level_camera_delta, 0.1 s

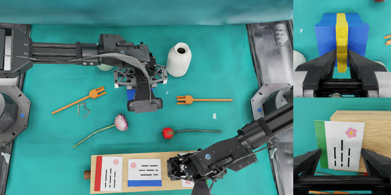R 147 748 42, 9 100 0, -99 9 -4, 70. L -11 720 295, -5 100 5, -99 -4 -11, 18. Camera 827, 1 94 33, 100 -2 0

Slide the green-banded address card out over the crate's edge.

R498493497501500499499 L500506502496499496485
